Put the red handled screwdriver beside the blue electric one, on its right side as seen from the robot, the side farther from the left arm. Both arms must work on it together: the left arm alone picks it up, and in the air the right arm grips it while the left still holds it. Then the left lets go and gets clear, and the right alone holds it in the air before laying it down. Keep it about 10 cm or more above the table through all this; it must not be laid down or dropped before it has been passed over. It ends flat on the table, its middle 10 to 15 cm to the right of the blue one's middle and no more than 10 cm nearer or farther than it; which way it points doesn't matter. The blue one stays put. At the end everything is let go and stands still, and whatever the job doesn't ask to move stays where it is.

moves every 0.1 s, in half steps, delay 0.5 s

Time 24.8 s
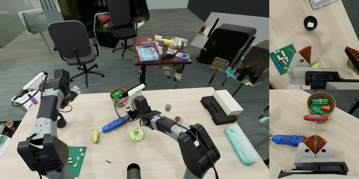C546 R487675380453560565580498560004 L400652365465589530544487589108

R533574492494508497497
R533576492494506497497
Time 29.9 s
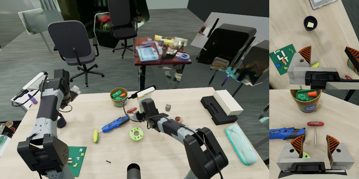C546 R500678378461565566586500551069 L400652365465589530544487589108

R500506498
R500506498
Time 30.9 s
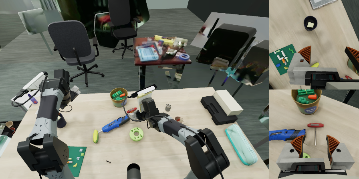C546 R500678378461565566586500551069 L400652365465589530544487589108

hold
hold
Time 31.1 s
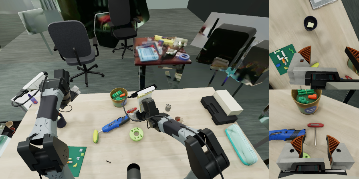C546 R500678378461565566586500551069 L400652365465589530544487589108

hold
hold
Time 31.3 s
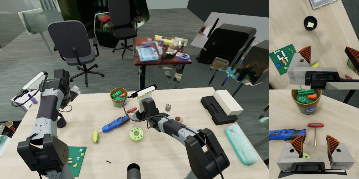C546 R500678378461565566586500551069 L400652365465589530544487589108

done
